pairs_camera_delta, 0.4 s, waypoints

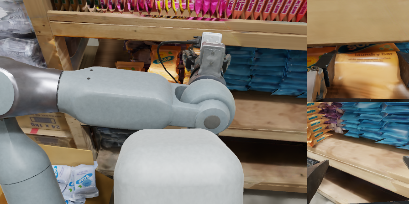R 465 89 816, -42 -51 75, 90 -31 29, 101. L 135 -136 780, 14 -49 86, 99 12 -9, 67. Camera 800, 0 -64 -77

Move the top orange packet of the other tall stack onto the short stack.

L: position x=-120 y=+7 z=+7 rotation rx=+1.1 ry=+0.5 rz=+0.1 grip=-17
